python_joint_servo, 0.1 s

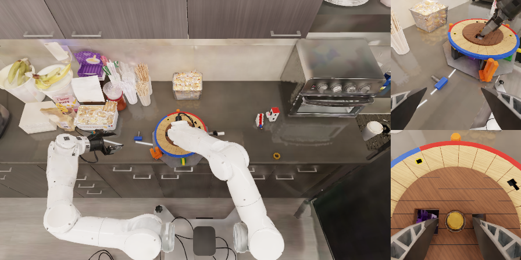R joints -144 112 120 -66 -165 20 -31, 557 117 96, 50 7 -86, 14 -99 0, 44. L joints -45 -8 52 -70 -63 10 -69, 467 423 174, 49 -62 -61, -79 -62 0, 77. Camera -111 26 1234, 51 1 -86, 1 -100 -1
right.servo_j([-2.519, 1.960, 2.094, -1.158, -2.872, 0.342, -0.533])
right.gripper.move(0.044)
left.servo_j([-0.789, -0.133, 0.909, -1.227, -1.096, 0.177, -1.200])
left.gripper.move(0.077)

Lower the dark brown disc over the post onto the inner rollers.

right.servo_j([-2.528, 1.962, 2.091, -1.157, -2.876, 0.337, -0.531])
right.gripper.move(0.000)
